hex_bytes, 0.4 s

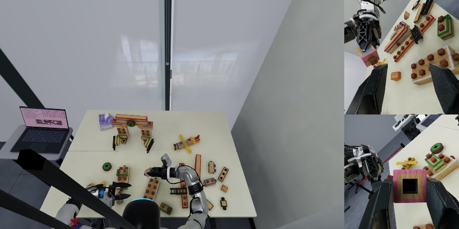R -92 817 363, -99 12 8, 14 62 77, 31. L -189 845 279, 96 23 15, -10 81 -58, 49. Camera 1000, 2 73 68, 100 -2 0

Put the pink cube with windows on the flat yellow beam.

7C48597DE84D8C1852FFF7436F5919B4985767C662
